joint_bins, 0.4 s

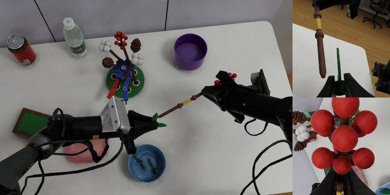R joints -5 69 -42 61 46 5, 304 -194 245, 54 59 -60, -46 -38 -80, 7. L joints -29 100 -47 77 -58 -66, 246 -44 217, 3 -97 -25, -91 -13 40, 10. Camera 17 -1 1018, 35 -4 -94, -12 -99 0

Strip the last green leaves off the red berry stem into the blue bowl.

128 128 128 128 128 128 0 106 120 154 93 157 199 0
